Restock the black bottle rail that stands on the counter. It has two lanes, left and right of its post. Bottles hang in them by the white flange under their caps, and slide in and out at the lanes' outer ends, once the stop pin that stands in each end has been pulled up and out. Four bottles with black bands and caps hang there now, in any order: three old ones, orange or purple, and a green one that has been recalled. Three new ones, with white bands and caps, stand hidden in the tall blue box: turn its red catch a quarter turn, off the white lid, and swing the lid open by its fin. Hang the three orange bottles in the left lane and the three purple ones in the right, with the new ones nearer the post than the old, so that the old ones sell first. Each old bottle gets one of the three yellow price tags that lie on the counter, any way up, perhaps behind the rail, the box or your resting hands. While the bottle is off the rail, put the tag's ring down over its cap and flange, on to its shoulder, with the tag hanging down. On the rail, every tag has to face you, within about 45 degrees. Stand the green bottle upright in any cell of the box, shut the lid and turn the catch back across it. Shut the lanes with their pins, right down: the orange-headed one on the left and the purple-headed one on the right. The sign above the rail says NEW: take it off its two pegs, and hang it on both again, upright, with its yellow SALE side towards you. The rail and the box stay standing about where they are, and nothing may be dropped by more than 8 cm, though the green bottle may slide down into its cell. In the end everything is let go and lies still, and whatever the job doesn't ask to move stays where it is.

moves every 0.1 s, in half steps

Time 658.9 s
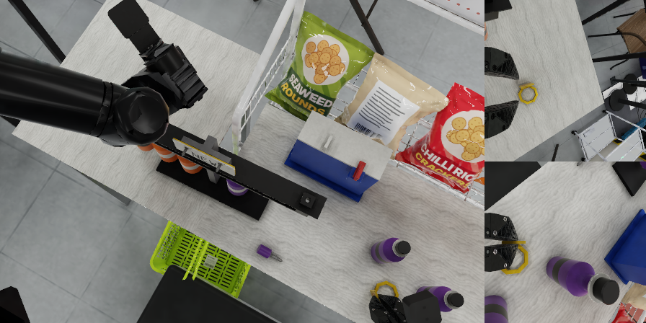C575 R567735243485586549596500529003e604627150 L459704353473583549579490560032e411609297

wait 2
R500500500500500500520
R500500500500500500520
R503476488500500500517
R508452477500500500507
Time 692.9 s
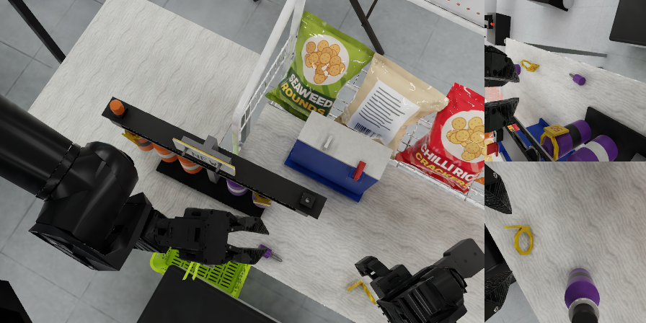C575 R564724245501600500553500415080e603644170 L509697268562578500514489598024e405596292

Re508484508 L453414563515518541500e513356444
Re508480508 L451416573518516542500
L451418569515516541500
L449422569514514542500
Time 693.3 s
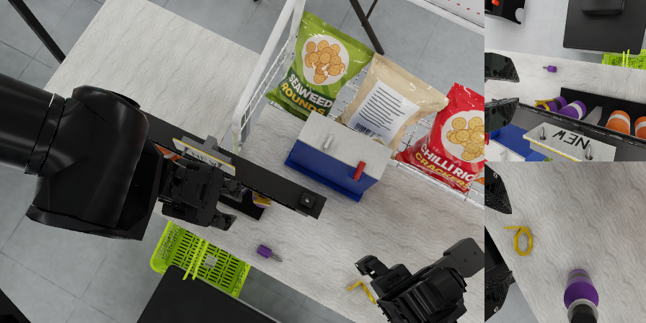C575 R564724245501600501553500415080e604642171 L496682281533594501530488595024e410572281

L445426571512512543500
L444430574514512542500
Re508482508 L443434574512512543500
Re508480508 L440438573510510544500
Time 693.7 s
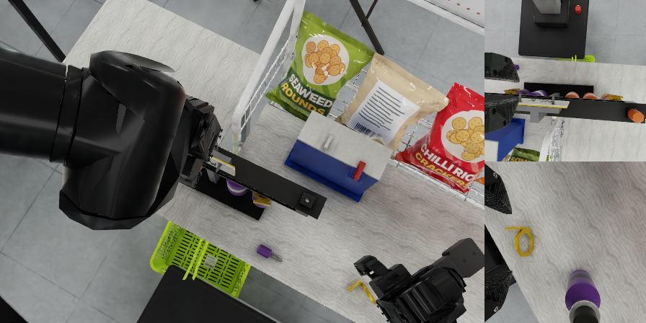C575 R563724245501600501553500415080e605641172 L483668295501600506541494591024e419561274

L444448567509506537500
L446458562507504532500
L460472543503502523500
L474482531502502514500e519486483
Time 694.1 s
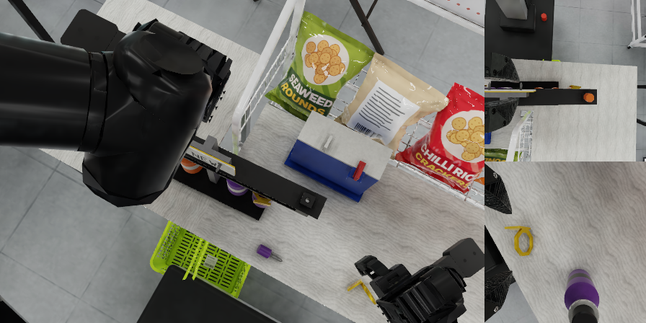C575 R564724245501600501553500415080e605640172 L474661306481598510545500589024e425557270

L487492514501502508500e512490488
Re504486505 L494496507
Re504488505
hold
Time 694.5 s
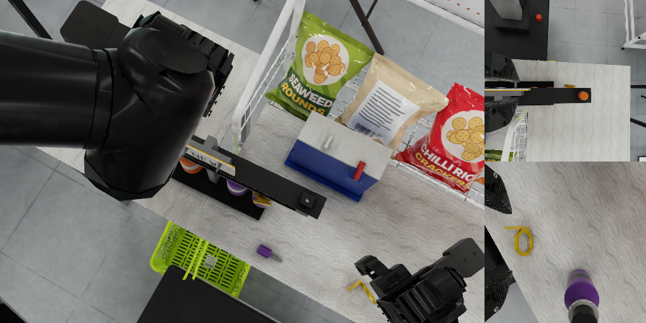C575 R564724245501600501553500415080e605639173 L472660307479597511545500589024e426556269

hold
hold
R497522499
R496544500
R495552498
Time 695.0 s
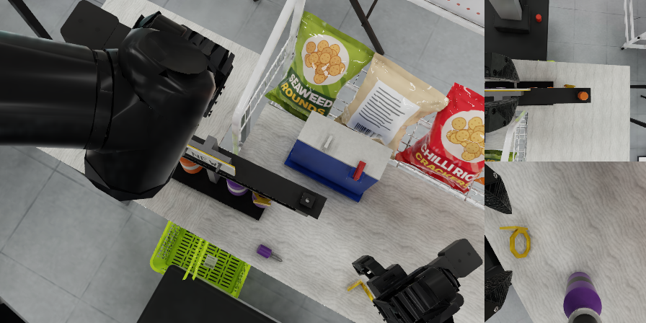C575 R563729246501600501553501415080e605641173 L472660307478597511545500589024e426556269

R497550497
R499544498
R499538498
R497522499500498500465
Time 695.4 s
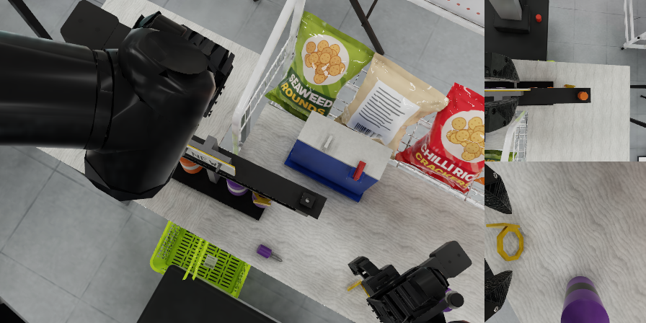C575 R563737246501600501553500415078e604643175 L472660307478597511545500589024e426556269

R497508499500498500465
R497502499500500500471
R497502499500500500486e503492507
R497502499500500500494e503492507
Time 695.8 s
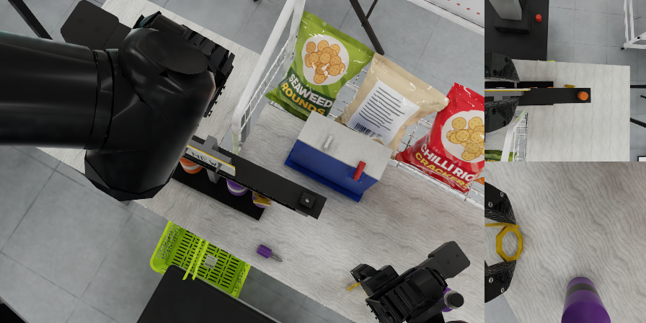C575 R563737246502600501553500415052e604643175 L472660307478597511545500589024e426556269

R497502499500500500494
R497502499500500500494
R499502498500500500504
R499476498500500500490
R497452499500500500504
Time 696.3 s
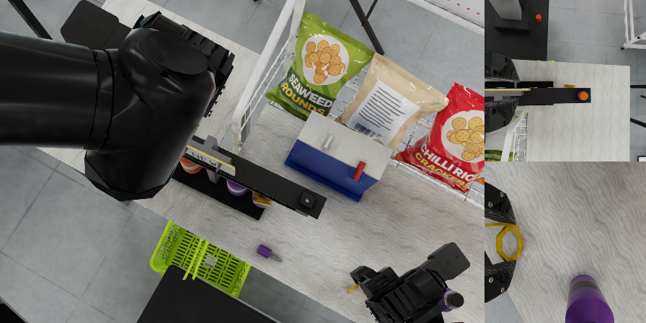C575 R563735245501600500553500415052e604642174 L472660307478597511545500589024e426556269

R507436506512494493500
R512436508523490488500
R519436498537480480500
R524432496549470473500
